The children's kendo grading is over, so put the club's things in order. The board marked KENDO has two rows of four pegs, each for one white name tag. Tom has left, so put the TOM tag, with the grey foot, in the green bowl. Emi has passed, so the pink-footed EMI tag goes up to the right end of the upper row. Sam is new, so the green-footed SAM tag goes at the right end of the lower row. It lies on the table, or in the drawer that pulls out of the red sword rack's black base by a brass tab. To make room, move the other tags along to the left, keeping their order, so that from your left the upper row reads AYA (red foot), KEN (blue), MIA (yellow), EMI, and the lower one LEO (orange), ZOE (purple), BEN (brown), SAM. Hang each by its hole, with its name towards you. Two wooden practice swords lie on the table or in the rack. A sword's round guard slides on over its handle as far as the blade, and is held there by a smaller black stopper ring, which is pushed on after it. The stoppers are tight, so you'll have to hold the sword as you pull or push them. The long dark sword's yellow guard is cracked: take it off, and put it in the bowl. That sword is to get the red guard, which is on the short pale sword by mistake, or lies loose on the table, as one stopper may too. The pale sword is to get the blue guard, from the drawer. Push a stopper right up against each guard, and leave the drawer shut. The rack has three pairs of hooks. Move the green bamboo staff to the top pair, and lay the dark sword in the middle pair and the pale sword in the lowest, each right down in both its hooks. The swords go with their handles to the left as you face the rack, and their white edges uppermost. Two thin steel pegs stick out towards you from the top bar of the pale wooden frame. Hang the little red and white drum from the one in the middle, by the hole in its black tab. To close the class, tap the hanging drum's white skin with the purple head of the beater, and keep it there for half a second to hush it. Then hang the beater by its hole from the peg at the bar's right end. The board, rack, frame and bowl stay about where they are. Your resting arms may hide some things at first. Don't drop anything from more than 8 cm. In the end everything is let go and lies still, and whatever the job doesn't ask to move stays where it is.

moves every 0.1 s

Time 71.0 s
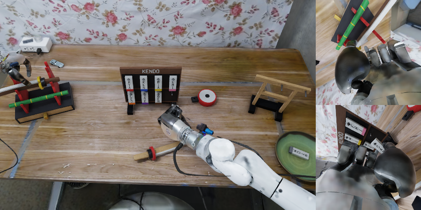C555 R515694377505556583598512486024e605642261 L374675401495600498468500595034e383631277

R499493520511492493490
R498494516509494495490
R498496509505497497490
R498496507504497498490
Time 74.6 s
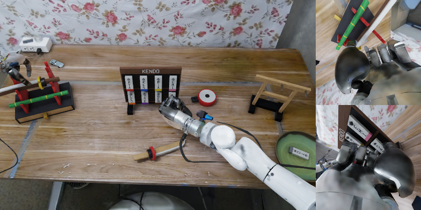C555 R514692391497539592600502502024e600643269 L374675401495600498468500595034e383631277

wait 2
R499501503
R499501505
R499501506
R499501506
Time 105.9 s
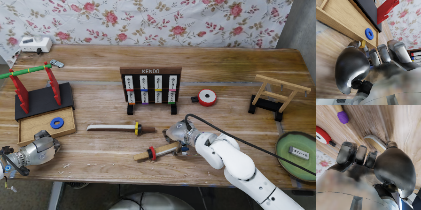C555 R514713350471595494533504406043e597651253 L392714355471550582595502532012e371624232

R499503500500500500463
R499501500501499500463
R500500500501500500487
R501500500500500500487
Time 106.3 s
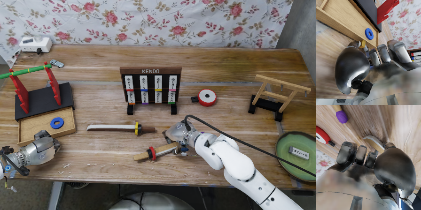C555 R514714350471595494533504406024e597651253 L392714355471550582595502532012e371624232

R500500500500500500487
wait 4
R500485500 L499500500500500500520
R500470500 L499500500500500500520
R502460507502499505490 L500500500500500500514
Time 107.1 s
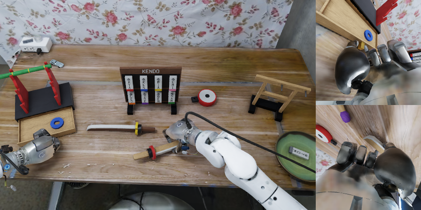C555 R513707349470595493533504406024e598650253 L391712356471548582594501533025e371624232

R504459512504499510490 L502504497
R507476510504500506490 L502504496e503507496
R508483509503499508490 L505496486e500498486
R506482510504497514490 L509487478
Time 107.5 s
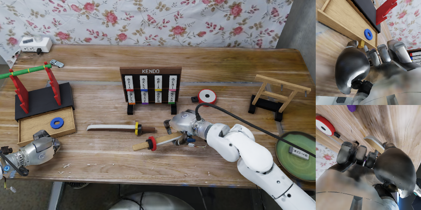C555 R514696353456590496535513407024e602647252 L392711354471549582594501533026e372624229

R514479518505499516490 L515484474499500497500
R515482517504499516490 L519485474497499494500
R514482516504499516490 L524484483495498490505
R514481517505499515490 L528484491494497486505
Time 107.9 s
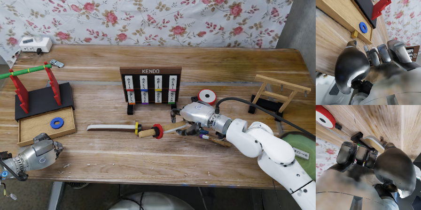C555 R517689358438579499533525409024e605644250 L399705347474554580593494535028e371619223

R513480517505499516490 L530481498494497485506
R512479517504498516490 L531480499494497485505
R512479519504498516490 L531480499495497485506
R511478520505499517490 L530480500495497485500
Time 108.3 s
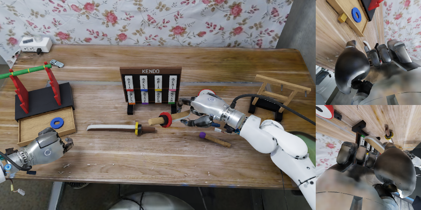C555 R521680364422563501529538412024e604644254 L412698346483565574588476541034e371619222

R509478519505499517490 L530480500495497485505
R509478518505498517490 L530479501495497485500
R506486512503499510490 L530480501495496485506
R503494507501500503490 L530480501495496486505
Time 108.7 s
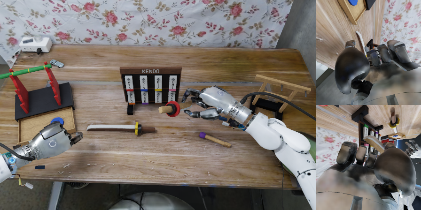C555 R524673370411545502522547415024e601646261 L425690347496574567577460550041e372622222

R499497502 L531481499495497485506
R499498501 L532480499495497485500
L531481499495497485505
L533481499495497485500
